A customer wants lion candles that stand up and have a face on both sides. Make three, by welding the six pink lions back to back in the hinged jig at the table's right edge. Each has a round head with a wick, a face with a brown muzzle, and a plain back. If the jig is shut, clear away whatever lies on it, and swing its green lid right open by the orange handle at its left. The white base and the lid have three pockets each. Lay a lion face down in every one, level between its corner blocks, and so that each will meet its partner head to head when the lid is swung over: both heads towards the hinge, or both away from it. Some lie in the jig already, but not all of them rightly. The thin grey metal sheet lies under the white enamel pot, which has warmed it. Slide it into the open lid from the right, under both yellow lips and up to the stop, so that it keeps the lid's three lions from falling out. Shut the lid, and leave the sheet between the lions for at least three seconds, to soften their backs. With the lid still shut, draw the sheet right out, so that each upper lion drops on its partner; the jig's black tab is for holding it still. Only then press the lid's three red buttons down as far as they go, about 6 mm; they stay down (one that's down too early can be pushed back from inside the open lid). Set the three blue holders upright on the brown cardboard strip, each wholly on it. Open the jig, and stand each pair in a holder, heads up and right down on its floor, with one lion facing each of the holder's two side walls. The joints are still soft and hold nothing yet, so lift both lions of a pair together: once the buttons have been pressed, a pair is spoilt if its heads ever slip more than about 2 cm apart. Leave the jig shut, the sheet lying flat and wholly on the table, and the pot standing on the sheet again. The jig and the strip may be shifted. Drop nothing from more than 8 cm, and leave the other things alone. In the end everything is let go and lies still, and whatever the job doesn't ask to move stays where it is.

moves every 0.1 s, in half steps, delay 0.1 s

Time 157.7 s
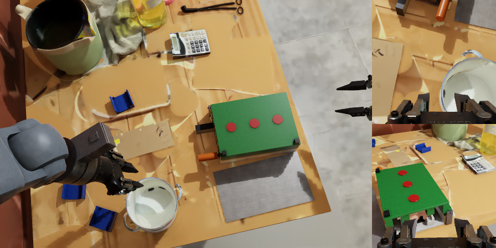C569 R569688335416552515517500599051e626599247 L461699293535594507542492409035e413550247

L510530501
L507518503
L502506503
L501500504503500501464
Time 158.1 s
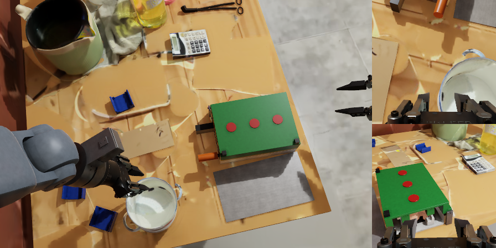C569 R569688335416552515517500599051e626599247 L463704292535594507541491409035e413552253

L498498504503500501464
L500498500500500500476
L498498501500500500495
hold
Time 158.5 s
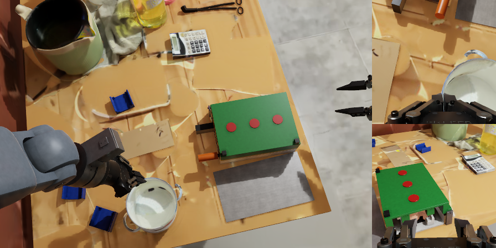C569 R569688335416552515517500599051e626599247 L463704293535594508542492409003e413552252

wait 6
L501482502
L501464502
L515460505
L529466505
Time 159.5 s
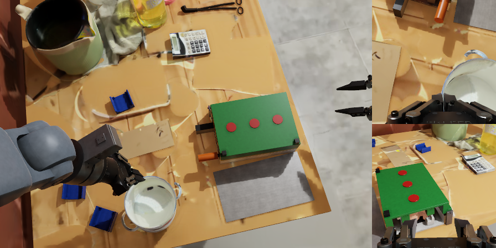C569 R569688335416552515517500599051e626599247 L463698294534594508542492410003e415550249

L554480506
L569492510
L553500508
L553500508e503512527
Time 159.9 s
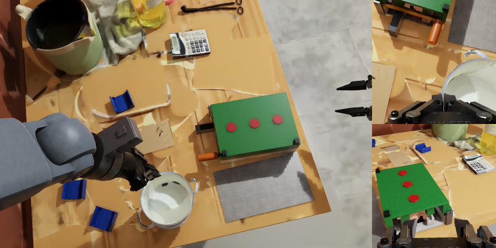C569 R569688335416552515517500599051e626599247 L475695295535593508541492409003e419549250

L563500512e504516531
L561498510
L558500512
L565502512e514518536
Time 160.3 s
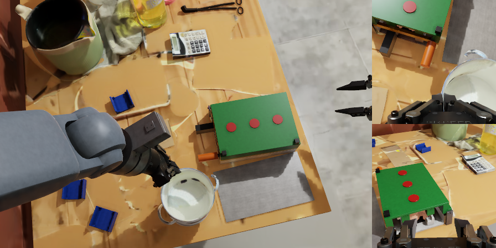C569 R569688335416552515517500599051e626599247 L486695297534594507542492410003e421551255

L557500511e498522534
L560500511
L568500513
L558500512e508522535
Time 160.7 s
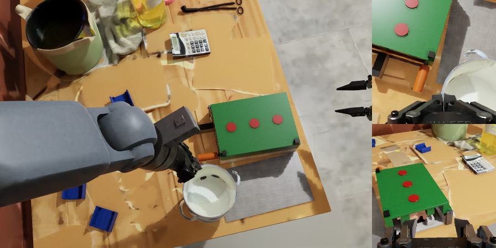C569 R569688335416552515517500599051e626599247 L499695299535594507542492409003e425554262

L558498512e501528538
L568498513
L561498510
L555502512
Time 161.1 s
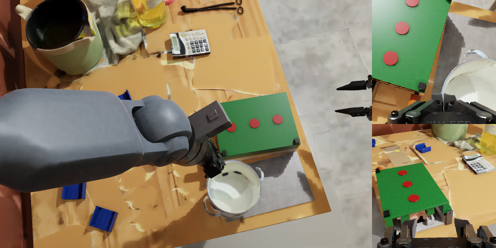C569 R569688335416552515517500599051e626599247 L511695301535594507541492409003e429558268

L555502512e511528536
L553502511e502534537
L532500505
L522506505
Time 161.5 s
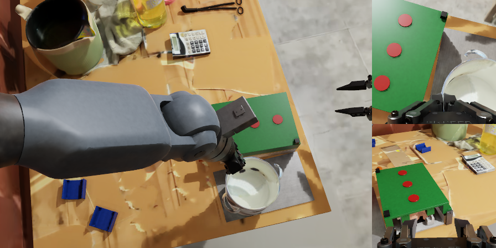C569 R569688335416552515517500599051e626599247 L519695303534594508541492409003e432561273

L521514503
L516510502e490528525
L509512503e479532526
L506516501
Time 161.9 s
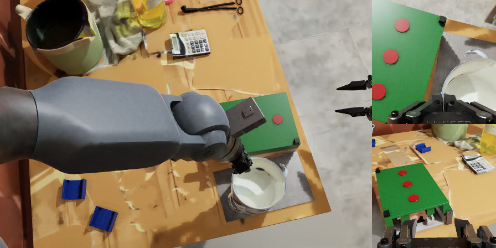C569 R569688335416552515517500599051e626599247 L522698304534594508542492409003e433564277

L506516498
L506508501
L503508501e488518515
L501510502e485522517
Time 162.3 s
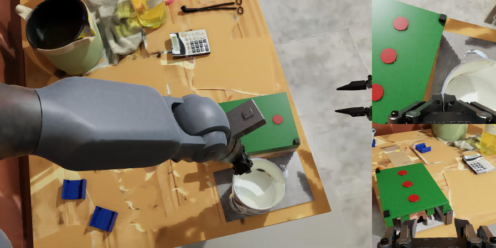C569 R569688335416552515517500599051e626599247 L522700304534594508541492409003e432567279

L502512499
L504512499
L504508502
L501504502
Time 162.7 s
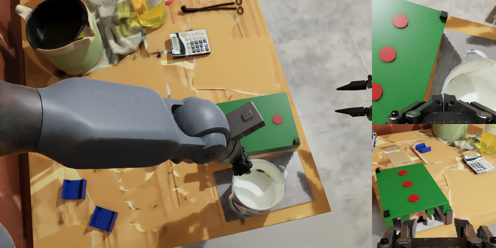C569 R569688335416552515517500599051e626599247 L522702303534594507541492409003e430570281

Le492510505
Le494510506
hold
hold
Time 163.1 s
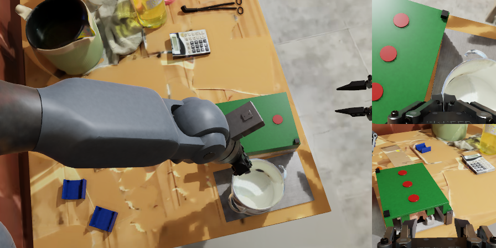C569 R569688335416552515517500599051e626599247 L522702304534594508542492409003e430571282

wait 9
L500500500500500500516
L500500500500500500516
L500500500500500500513
hold
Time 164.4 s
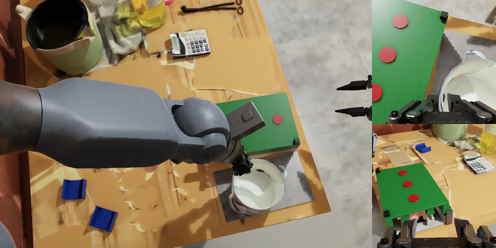C569 R569688335416552515517500599051e626599247 L522702303535594508541492409017e430571282

hold
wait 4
L500474500
L500448500
L477446491
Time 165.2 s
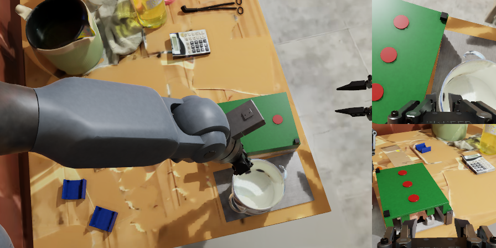C569 R569688335416552515517500599051e626599247 L522697304535594508542492409018e427569279

L451462479
L453480478e474468460
L450494478e482468462
L437502477
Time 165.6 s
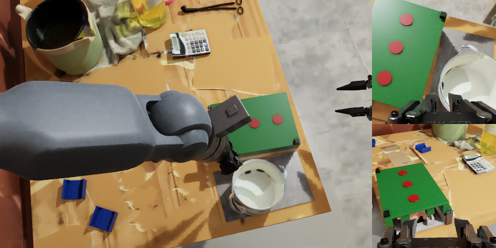C569 R569688335416552515517500599051e626599247 L514692301535593508542492409018e420563271

L428506470
L453504476e485478467
L455506475499506506506e506470465
L439508473500512512506
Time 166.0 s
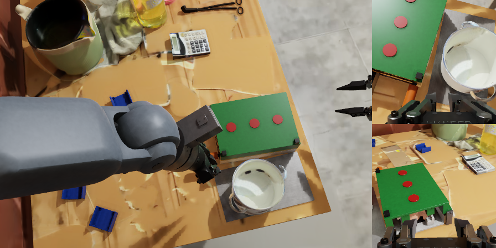C569 R569688335416552515517500599051e626599247 L504692297535593508541492409018e415560265

L435510470500514512500
L436512468500518514510e511472466
L434516464499520517509e530464466
L441514472501518516506
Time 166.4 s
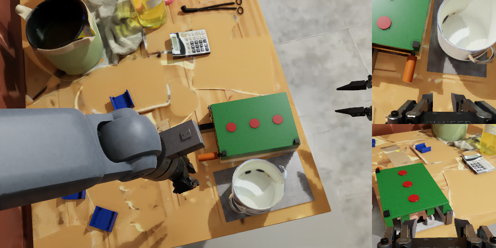C569 R569688335416552515517500599051e626599247 L489695291525597504529497404030e416555259

L441514472501520516510
L436514468502522518509
L440514467501518516506e525478476
L440514467499520517510e531478478
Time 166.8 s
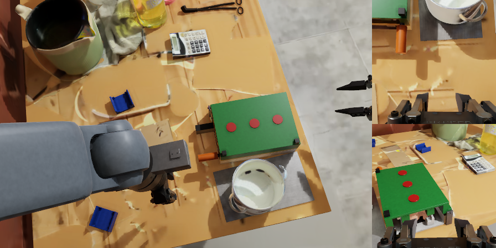C569 R569688335416552515517500599051e626599247 L477698285515599503515501401039e418551255

L433514467500522519509
L442514469500518514507
L442514466500520514511
L438514467500522519509
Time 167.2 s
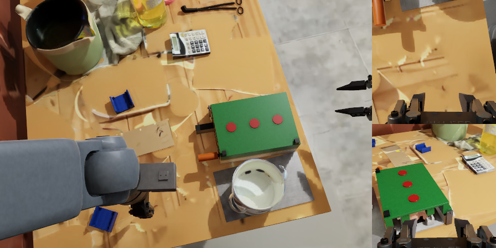C569 R569688335416552515517500599051e626599247 L465701280504600503499503400050e422548252

L442514466499518517506
L444512469500518514510
L448512472500516514509
L458510475500514512507
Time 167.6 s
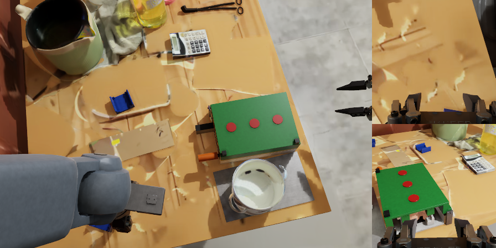C569 R569688335416552515517500599051e626599247 L455703275494600503487503401061e424547250

L464508481499512510500
L473506484500508507500
L480504487499506506505e491504501
L481504489499506506505e489504502
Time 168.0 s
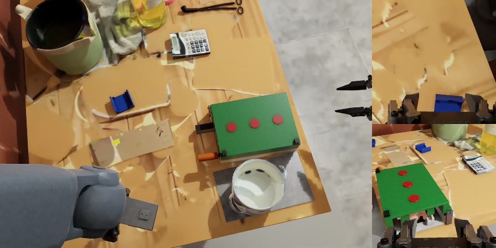C569 R569688335416552515517500599051e626599247 L448705272488599505478502402066e425547250

L483504489501506504500
L485504488501504504500
L486504490501504504500
L486502493501504504500
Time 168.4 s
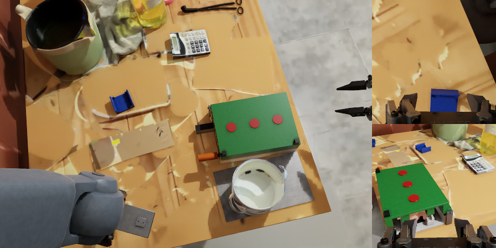C569 R569688335416552515517500599051e626599247 L446705271486599505476502403069e424547250

L485502491498504504500
L488502493
L494502494
L495502496
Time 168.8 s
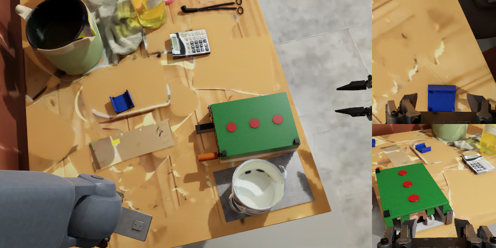C569 R569688335416552515517500599051e626599247 L444706270484599505474501404069e425547250

L498500497
hold
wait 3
L494518499
L491536501501502502500
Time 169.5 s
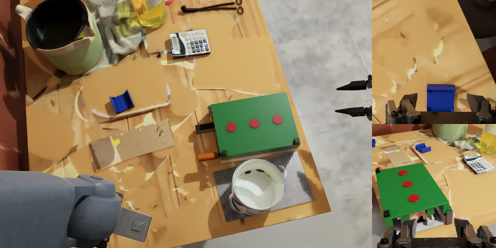C569 R569688335416552515517500599051e626599247 L444707270484599505473501404069e425548253

L487544499
L487542502
L489538502
L491534504
